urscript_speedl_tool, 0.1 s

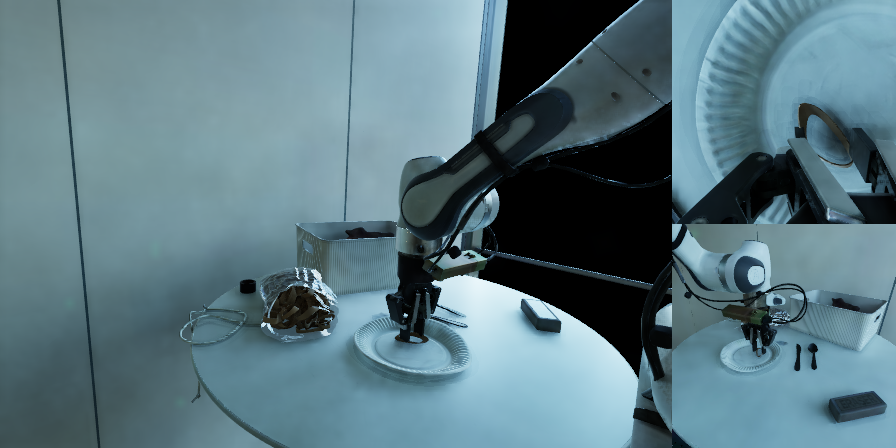R 166 319 634, 0 100 0, -81 0 -58, 37. Camera 343, 1 16 99, 100 -4 0

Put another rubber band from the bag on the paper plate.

speedl(in_tool([-0.044, 0.049, -0.181, 0.01, 0.01, -0.17]), a=5)
rq_move(128)
